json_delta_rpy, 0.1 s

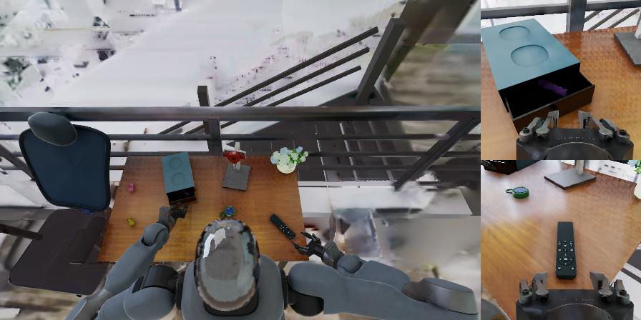R 265 -290 38, 58 51 -64, 66 -75 1, 65. L 454 268 29, 75 -19 -64, -25 -97 0, 31. Camera -94 -32 1268, 55 1 -84, -1 -100 -1

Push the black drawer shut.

{"right": {"grip": 0.64}, "left": {"position": {"x": 9.0, "y": 2.4, "z": 0.5}, "grip": 0.31}}
